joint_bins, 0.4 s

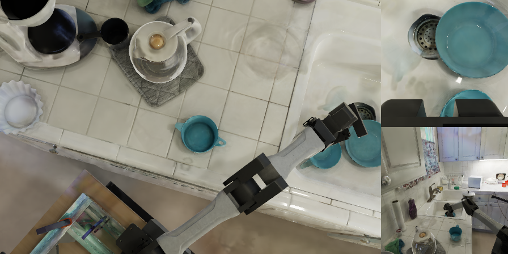R joints -13 167 134 -30 10 15, 571 -146 -146, 41 -26 -88, -50 -87 3, 7. Camera 148 -1 1252, 14 12 -98, 66 -75 0

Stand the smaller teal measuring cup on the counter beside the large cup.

136 102 129 99 140 116 0
